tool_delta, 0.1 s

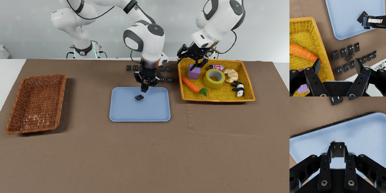R 20 795 635, -11 99 -5, 95 9 -28, 29. L 216 686 686, -39 92 2, -90 -38 22, 76. Camera 868, 2 81 58, 100 -2 0

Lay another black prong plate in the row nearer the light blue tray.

R510493489491510525471 L498507511491501509499
